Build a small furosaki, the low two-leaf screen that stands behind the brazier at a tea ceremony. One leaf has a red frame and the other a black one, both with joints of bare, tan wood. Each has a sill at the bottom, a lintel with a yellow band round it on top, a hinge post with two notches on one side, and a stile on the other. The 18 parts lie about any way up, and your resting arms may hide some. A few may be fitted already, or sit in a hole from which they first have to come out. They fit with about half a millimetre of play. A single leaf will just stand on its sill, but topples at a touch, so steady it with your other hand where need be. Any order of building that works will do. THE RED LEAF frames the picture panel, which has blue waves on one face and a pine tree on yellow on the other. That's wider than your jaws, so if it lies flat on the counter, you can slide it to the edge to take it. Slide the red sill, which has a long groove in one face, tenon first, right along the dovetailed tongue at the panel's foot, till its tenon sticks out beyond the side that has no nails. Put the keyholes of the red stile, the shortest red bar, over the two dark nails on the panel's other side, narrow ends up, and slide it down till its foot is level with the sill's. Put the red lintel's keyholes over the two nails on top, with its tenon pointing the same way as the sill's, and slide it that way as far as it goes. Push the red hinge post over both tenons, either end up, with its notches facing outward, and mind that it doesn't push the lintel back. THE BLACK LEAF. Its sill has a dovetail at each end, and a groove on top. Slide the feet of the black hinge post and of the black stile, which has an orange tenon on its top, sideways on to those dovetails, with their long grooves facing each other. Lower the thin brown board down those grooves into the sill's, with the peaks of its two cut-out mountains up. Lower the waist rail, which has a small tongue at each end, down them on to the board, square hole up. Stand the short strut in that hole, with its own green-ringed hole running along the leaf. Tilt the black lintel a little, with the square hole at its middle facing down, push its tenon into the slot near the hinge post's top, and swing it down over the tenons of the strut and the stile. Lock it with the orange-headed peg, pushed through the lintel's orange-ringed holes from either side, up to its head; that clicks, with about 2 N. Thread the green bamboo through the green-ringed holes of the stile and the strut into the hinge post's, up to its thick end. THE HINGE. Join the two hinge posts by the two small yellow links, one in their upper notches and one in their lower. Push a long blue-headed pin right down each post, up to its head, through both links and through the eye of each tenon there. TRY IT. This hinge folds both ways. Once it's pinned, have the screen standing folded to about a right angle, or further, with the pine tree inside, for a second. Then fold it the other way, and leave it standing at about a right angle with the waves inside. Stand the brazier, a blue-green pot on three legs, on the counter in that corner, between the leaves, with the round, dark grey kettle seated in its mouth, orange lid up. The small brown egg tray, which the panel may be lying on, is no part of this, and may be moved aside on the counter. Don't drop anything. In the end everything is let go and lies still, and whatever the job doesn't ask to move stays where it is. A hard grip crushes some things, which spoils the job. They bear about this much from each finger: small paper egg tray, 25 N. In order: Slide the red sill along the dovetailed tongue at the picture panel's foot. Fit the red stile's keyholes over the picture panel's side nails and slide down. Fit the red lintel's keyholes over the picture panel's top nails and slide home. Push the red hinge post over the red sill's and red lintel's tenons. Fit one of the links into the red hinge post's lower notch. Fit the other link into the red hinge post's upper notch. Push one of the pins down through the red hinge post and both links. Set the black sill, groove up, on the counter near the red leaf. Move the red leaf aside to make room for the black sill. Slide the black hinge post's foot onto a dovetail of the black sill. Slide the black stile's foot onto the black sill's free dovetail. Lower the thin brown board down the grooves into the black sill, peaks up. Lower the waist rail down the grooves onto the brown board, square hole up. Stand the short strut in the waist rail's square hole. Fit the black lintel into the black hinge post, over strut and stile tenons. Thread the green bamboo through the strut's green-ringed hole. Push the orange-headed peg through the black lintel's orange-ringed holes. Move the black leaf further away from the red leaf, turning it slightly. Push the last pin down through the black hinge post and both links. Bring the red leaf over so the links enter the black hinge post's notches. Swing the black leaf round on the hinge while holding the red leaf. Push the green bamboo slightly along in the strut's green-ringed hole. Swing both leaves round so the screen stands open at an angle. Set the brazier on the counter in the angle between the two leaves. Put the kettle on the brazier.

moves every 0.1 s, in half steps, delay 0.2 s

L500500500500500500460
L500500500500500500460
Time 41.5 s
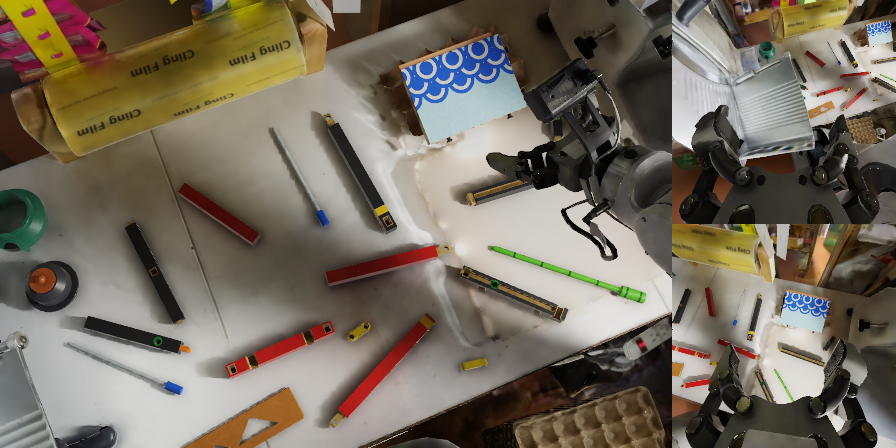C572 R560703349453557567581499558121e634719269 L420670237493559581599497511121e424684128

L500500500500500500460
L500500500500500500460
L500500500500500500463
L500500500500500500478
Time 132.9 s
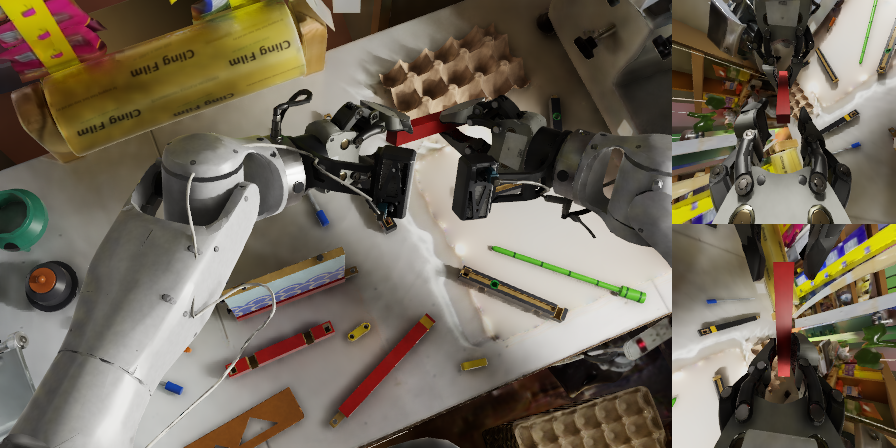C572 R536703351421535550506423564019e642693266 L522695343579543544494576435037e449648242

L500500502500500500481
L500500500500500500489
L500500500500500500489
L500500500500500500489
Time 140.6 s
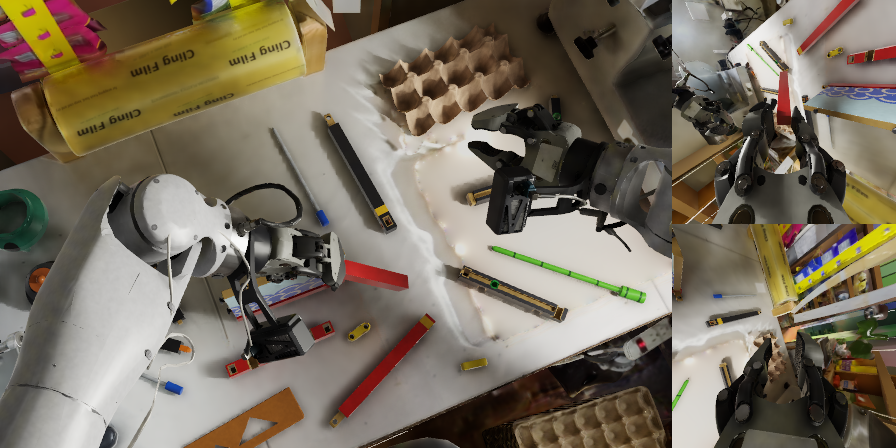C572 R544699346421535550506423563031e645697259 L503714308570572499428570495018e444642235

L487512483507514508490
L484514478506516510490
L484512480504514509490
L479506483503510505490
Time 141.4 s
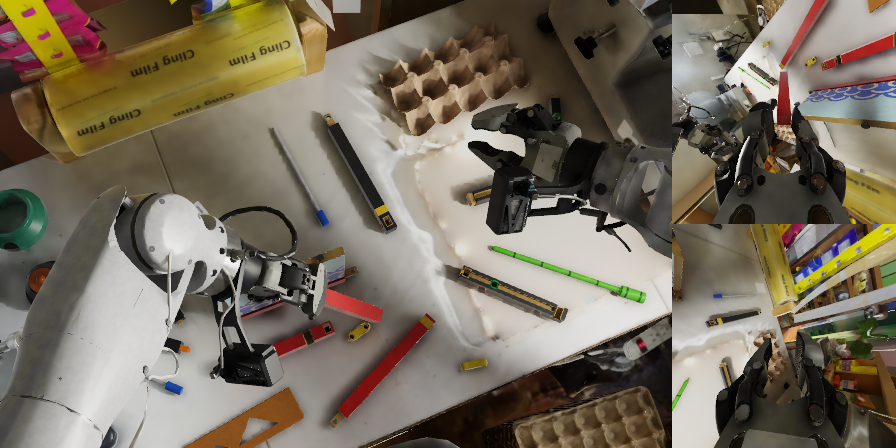C572 R544699346421535550506423563031e645697259 L497718301562578493422562512018e444640232

L474502488502504502490
L472500488503508505490
L470498489503508505490
L470498489503506505490
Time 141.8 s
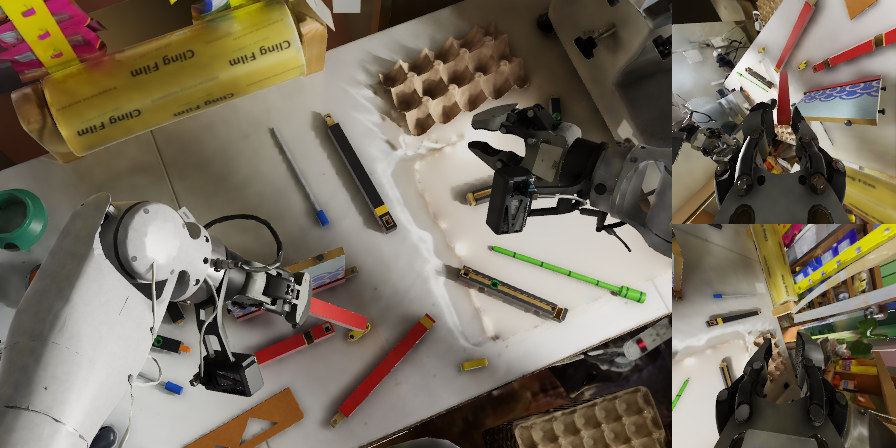C572 R544699346421535550506423563031e645697259 L492719299560580492422560516018e442639231

L475500491503506503490
L475500491507514508490
L472500490510522512490
L479498493508518512490
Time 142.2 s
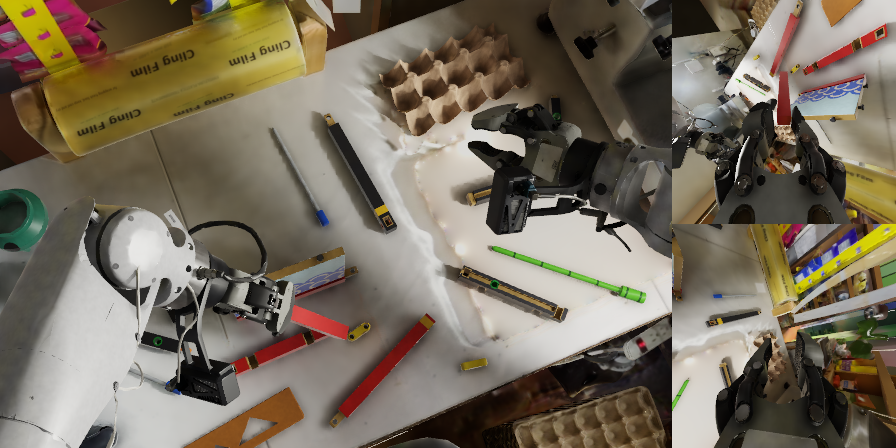C572 R544699346421535550506423563031e645697259 L487719297557582490421557523018e441638229

L479498493510520512490
L475498492511528515490
L473498492513530517490
L475500494515530518490
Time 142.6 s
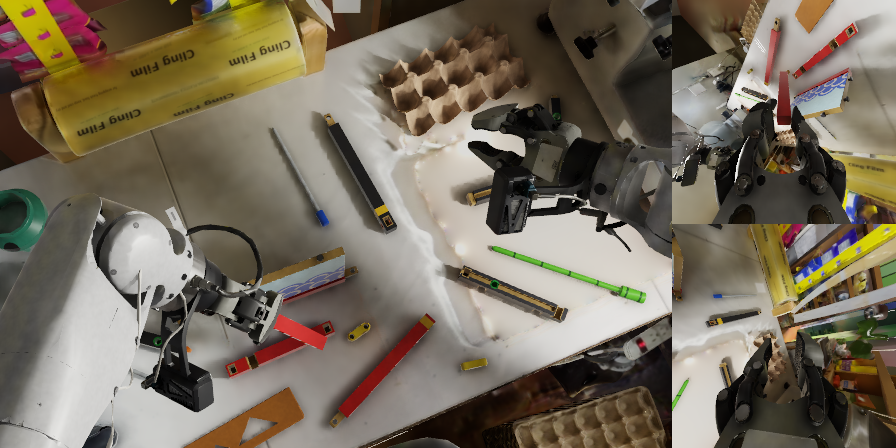C572 R544699346421535550506423563031e645697259 L482719295547587487422548539018e443636228

L477500493513530517490
L477502493513530517490
L477502495513530517490
L475502494513530517490
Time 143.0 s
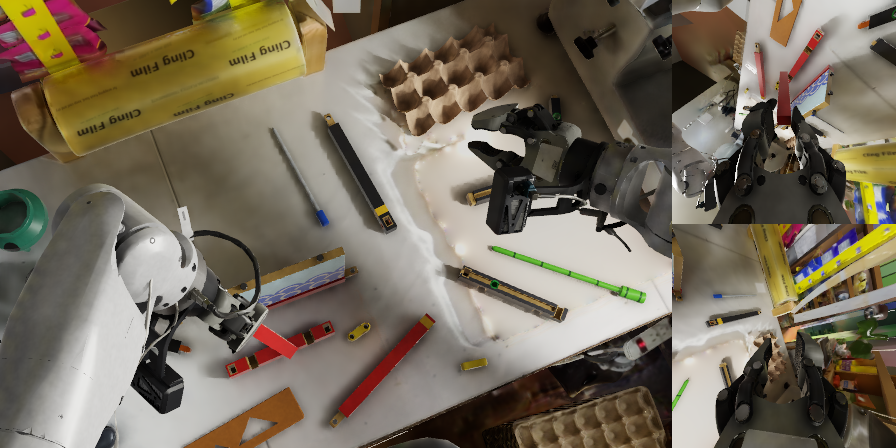C572 R544699346421535550506423563031e645697259 L476719293533594487428534560018e445634226

L475508501513528517490
L475512503511526517490
L483508502508518510490e478508497
L485510505507516508490e467512499
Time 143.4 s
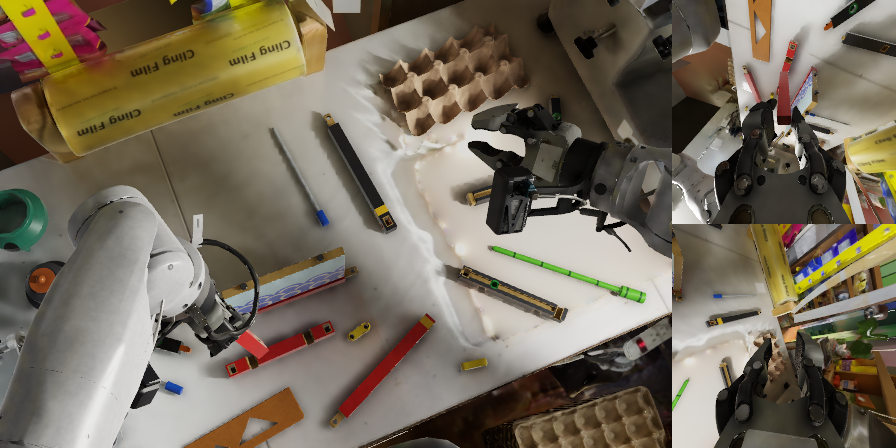C572 R544699346421535550506423563031e645697259 L471721293518598490439519577018e447632225

L484514507507520508490
L485518505506522510490
L486516507507516508490
L488516510505512505490e472518506
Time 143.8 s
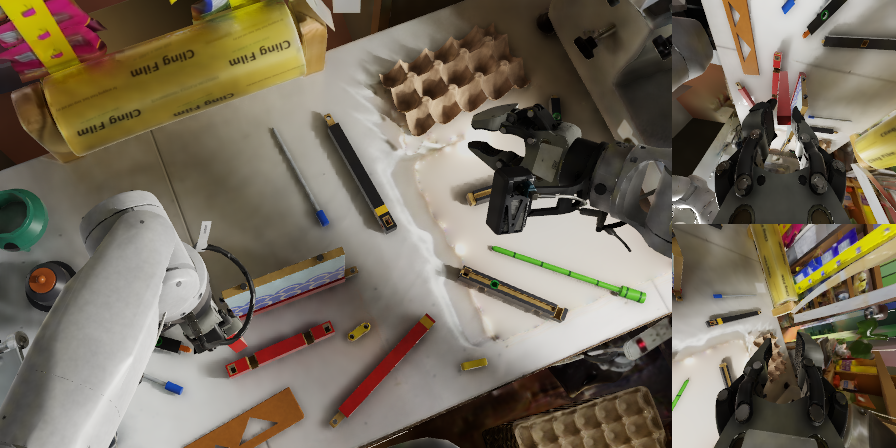C572 R544699346421535550506423563031e645697259 L466723294509599494450510586018e443633225

L488516510503512505490e467522509
L492516508503510503490
L494514507503508503490
L493510505503508503490
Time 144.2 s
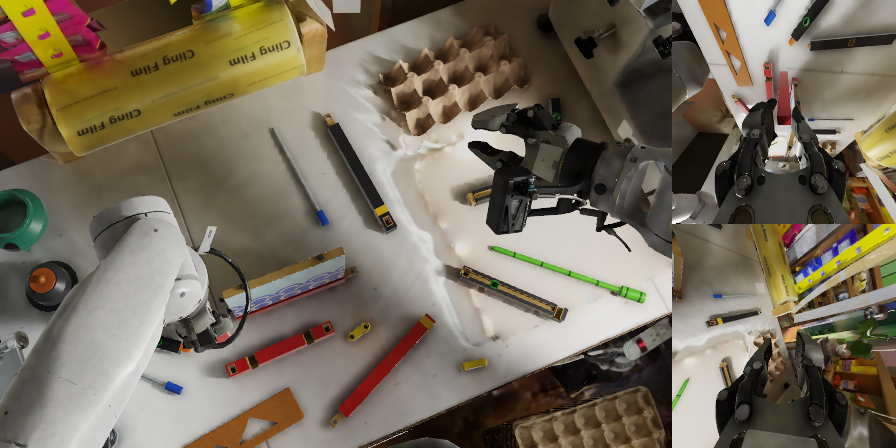C572 R544699346421535550506423563031e645697259 L463726296503600497458504590018e440636226

L495510505e480516508
L496510507e479520510
L498512508
L498508508500502500490
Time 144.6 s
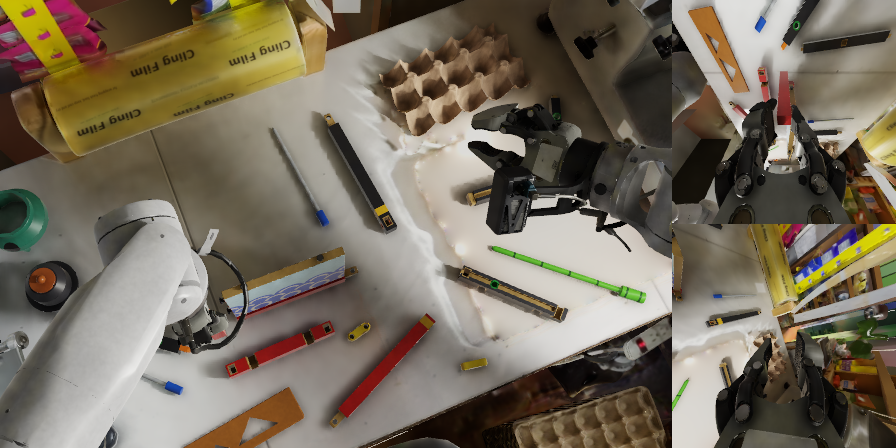C572 R544699346421535550506423563031e645697259 L462728297501600499462501592018e438637226

L498506508
L498506508
L499508506502502502490e484516507
L499508506e480518506
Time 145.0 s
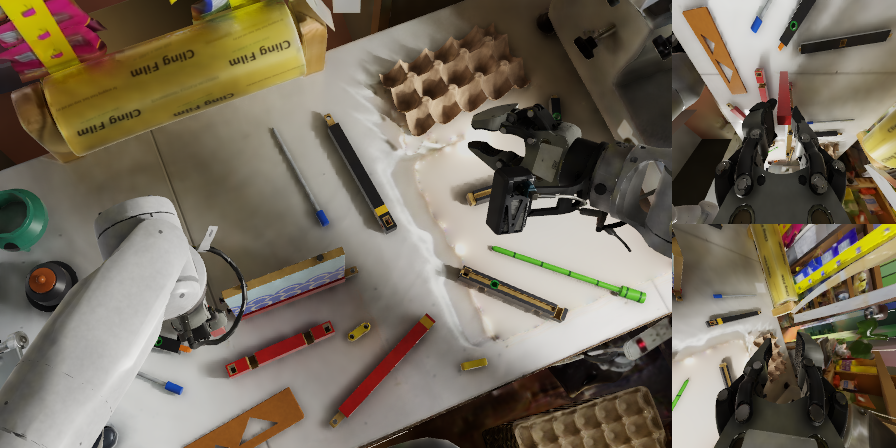C572 R544699346421535550506423563031e645697259 L461730299501600499462501593018e436640228

L501508504
L497508505
L496506507
L497506505500502500490
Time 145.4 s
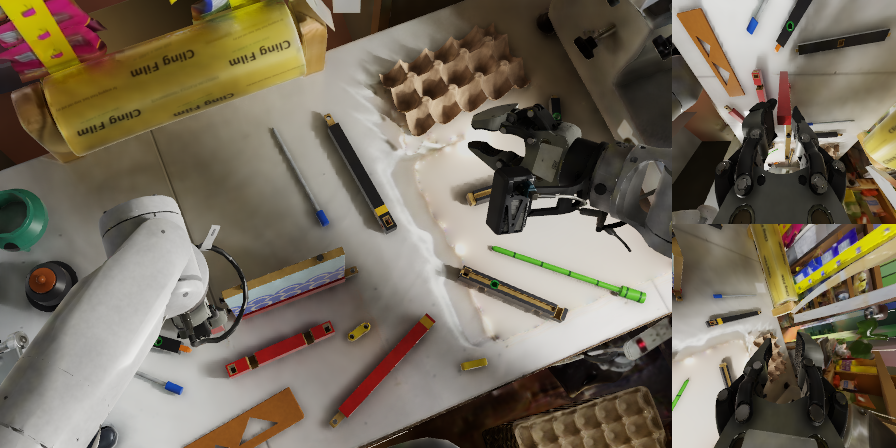C572 R544699346421535550506423563031e645697259 L461731300500600500463500593018e434642229

L497506505
L499508506e489516506
L499506504e487516505
hold
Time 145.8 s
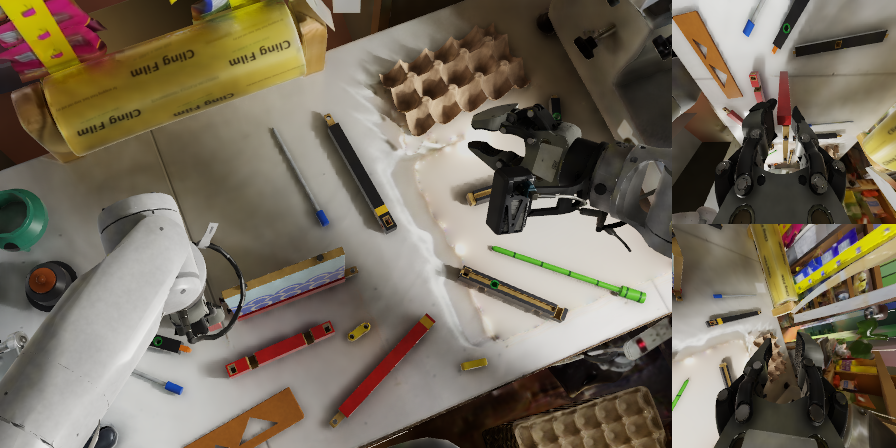C572 R544699346421535550506423563031e645697259 L460732301499600500464500593018e434643230

hold
hold
hold
hold
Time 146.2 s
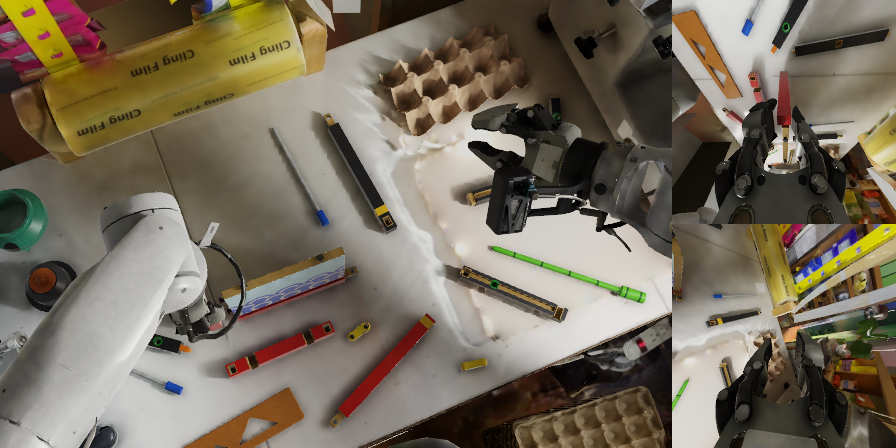C572 R544699346421535550506423563031e645697259 L460733301499600500464500593018e432645231

R483504492497498497500e495494511
R441514471493488492500e486478534
R389530439491476484500e471460559
R355554405487470477500e454444578
R351574377483466467500e440434585
R373586361484466462500e431432581
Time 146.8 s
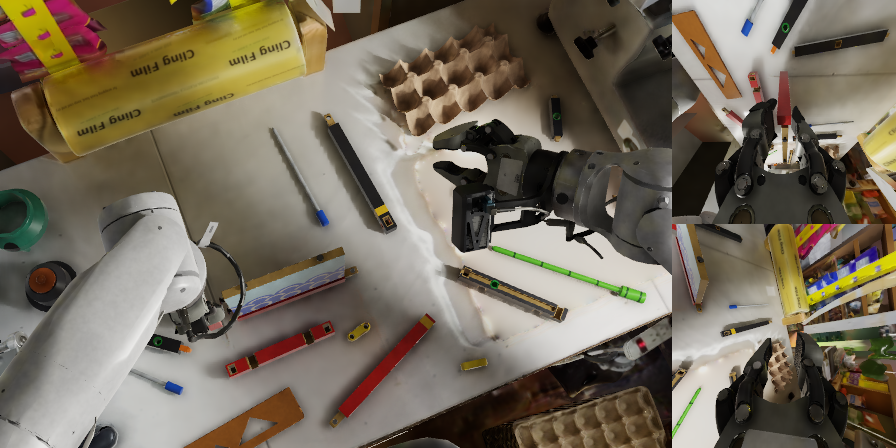C572 R529703338419543540494427568031e641692267 L460733301499600500464500593018e432645231

R403588366488470462500e430438568
R437580388491476467500e437450552
R468552430495484478500e459468530
R490522471498494491500e483488513
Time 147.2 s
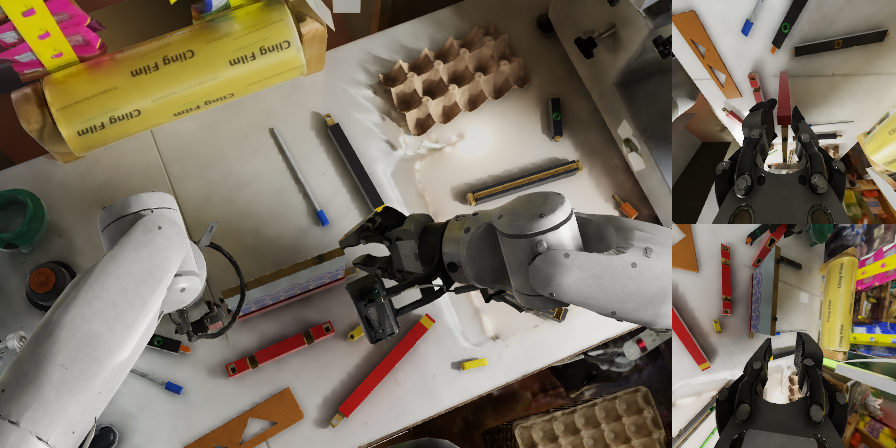C572 R506720313427566518464440571031e629680281 L460733301499600500464500593018e432645231

R497506495
hold
hold
hold
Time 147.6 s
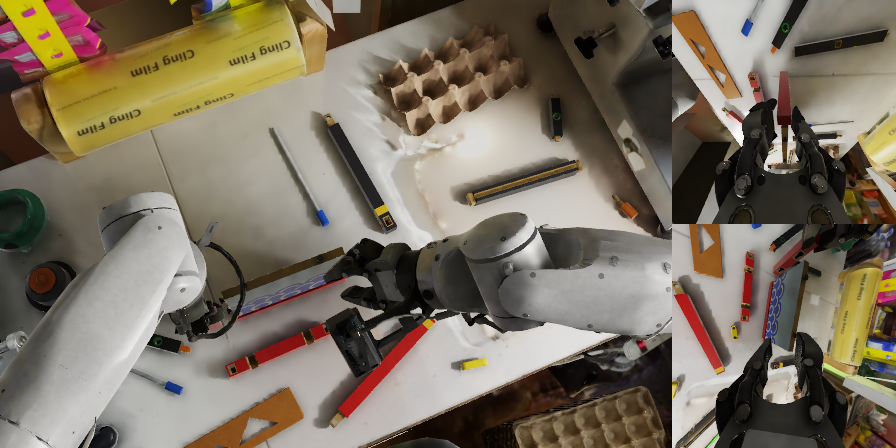C572 R504724307430571513456444570031e625676284 L460733301499600500464500593018e432645231

hold
R506474499488508499506
R513446499474514498506
R532446503473516500500
R552468505475518501500
R565488504473518500500
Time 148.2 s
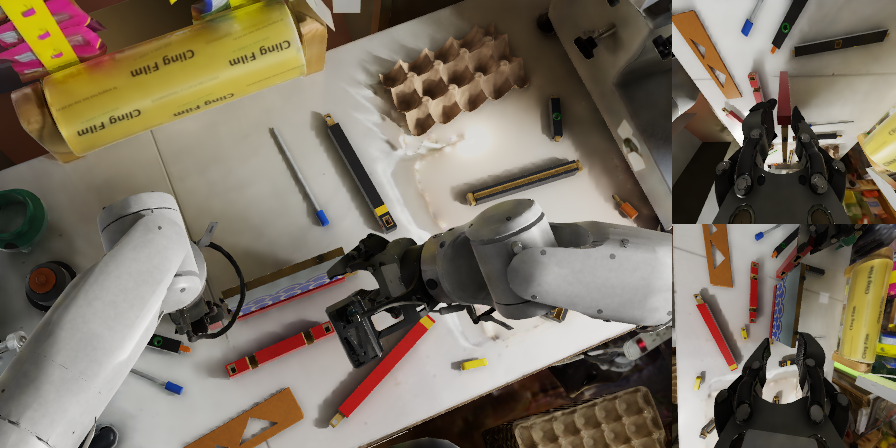C572 R506719306432573508460455580036e625675283 L460733301499600500464500593018e432645231

R565494502476518499500
R540496503486512499500
R533504501485508501500
R537512498482510500500
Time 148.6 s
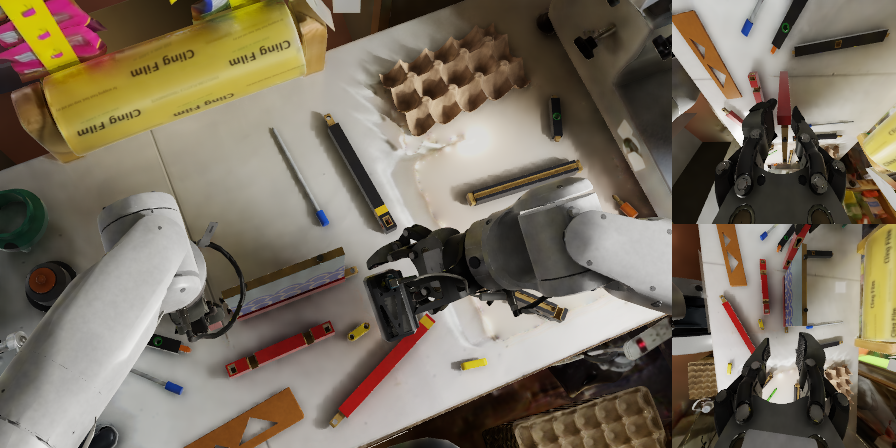C572 R517717306434575503470470591036e632679277 L460733301499600500464500593018e432645231

R538512502482512500500
R520504500489508502500
R508512502494506501500
R504518501492506500500
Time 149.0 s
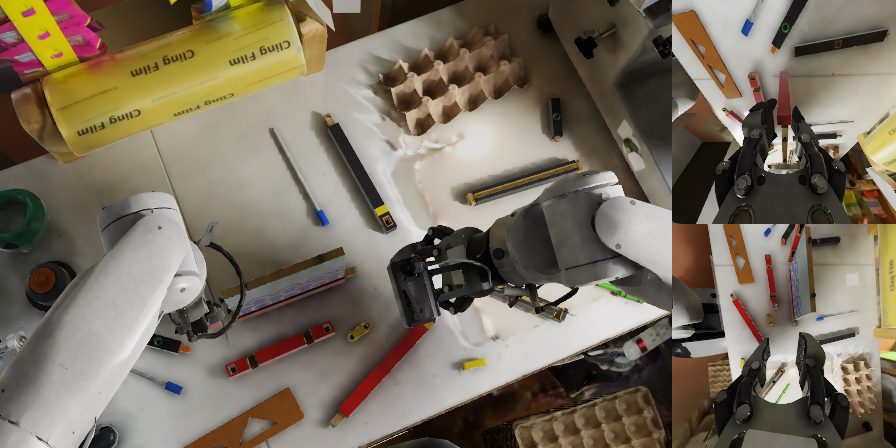C572 R524718305434575498476481595036e636682274 L460733301499600500464500593018e432645231

R504522499490504500500
R502518498492504500500
R502514500494504501500
R502514498494504501500
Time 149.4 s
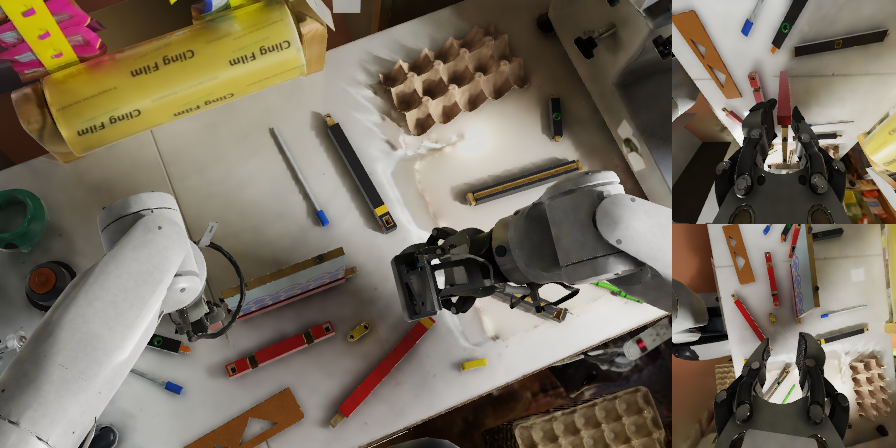C572 R525721305434575497479486597036e636684273 L460733301499600500464500593018e432645231

R502514498494504499500
R502514498494502499500
R500510498
R500504500
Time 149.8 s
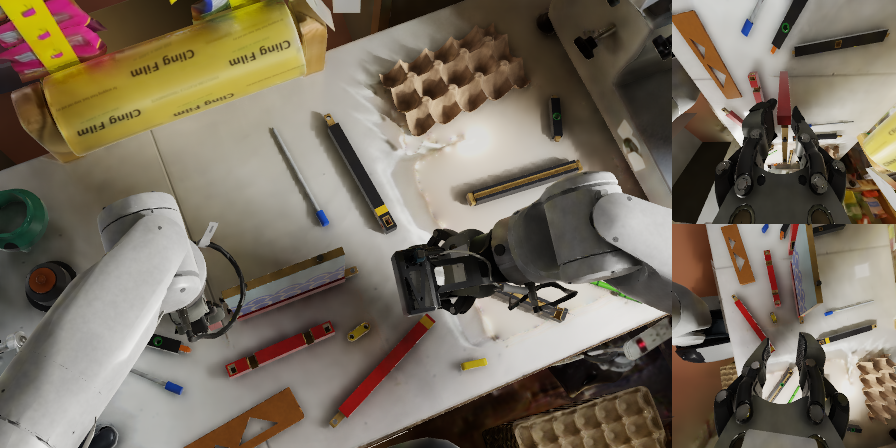C572 R525724305434575496482489598036e637684273 L460733301499600500464500593018e432645231

hold
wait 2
L501490494501490496490
L503480488501478494490
L501476486501478494490
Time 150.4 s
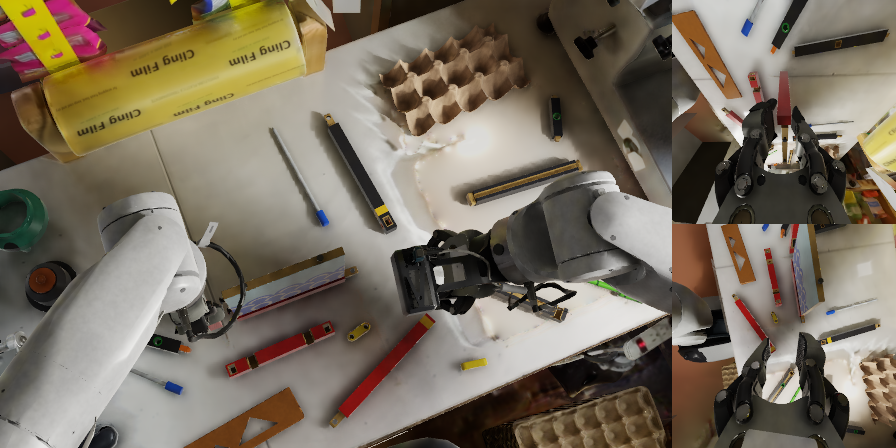C572 R525725305434575495482490598036e636684273 L460733301500600500463500593018e432645230

L500476484501478494490
L500476482501474494490
L500476484501476494490
L501476484501478494490
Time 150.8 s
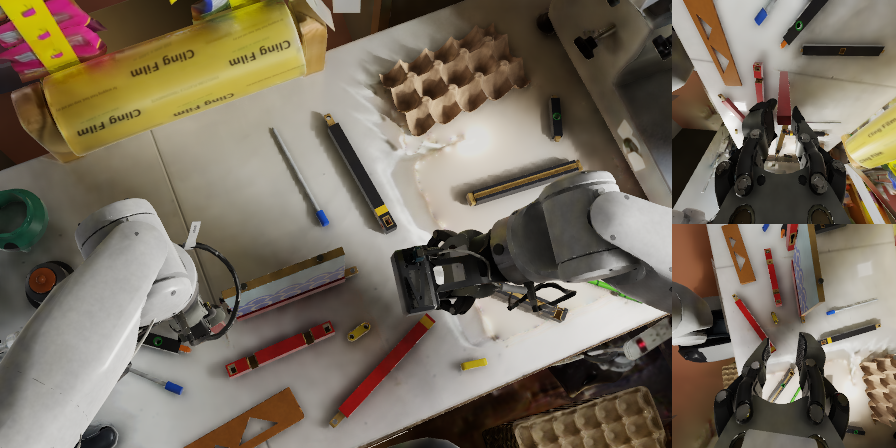C572 R525725305434575495482491598036e636684273 L460728299505600501447502585018e431642226

L502476482501476494490
L501476484501478494490
L500476484502478492490
L500476482502476492490
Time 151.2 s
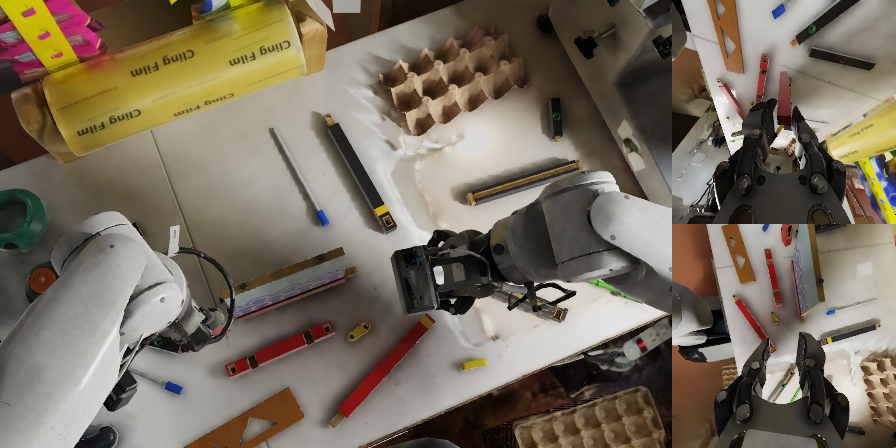C572 R525725305434575495482491598036e636684273 L461724296509600503433504574018e429639221

L500478484501476494490
L501476484501476494490
L502476482501476494490
L501476484501478494490
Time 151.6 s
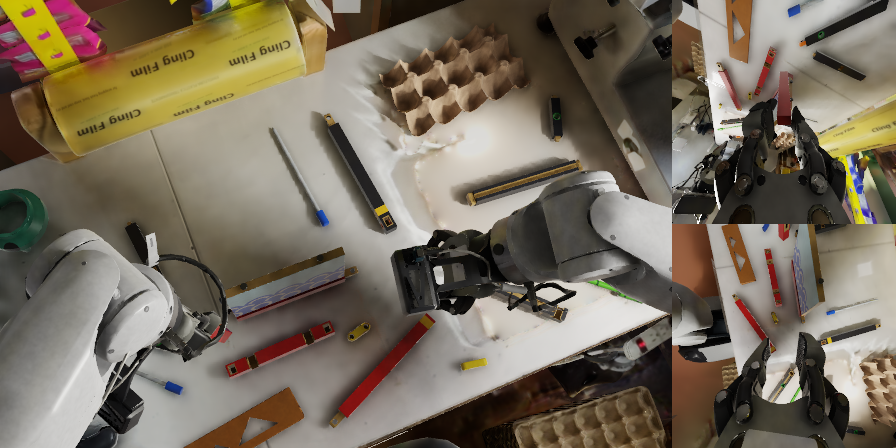C572 R525725305434575495482491598036e636684273 L461719293513599506421507561018e427637215

L501476484501476494490
L502476482502474492490
L502478482502478492490
L501476484503478495490
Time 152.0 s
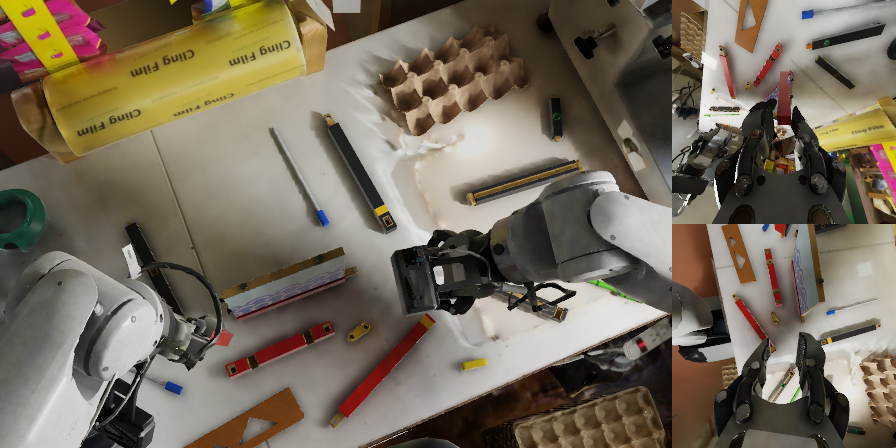C572 R525725305434575495482491598036e636684273 L461714289517598510412510546018e425635210

L503476484503476495490
L503476486502478492490
L501476486502476492490
L501476484502474492490e504488464
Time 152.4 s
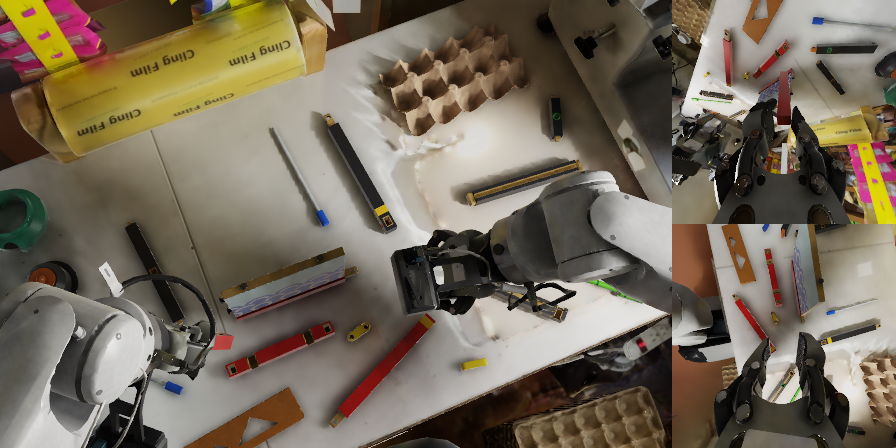C572 R525725305434575495482491598036e636684273 L462710286519597514406514530018e424634203

L503478484503478495490
L501478486503478495490
L501476484502476492490
L501476486501476494490
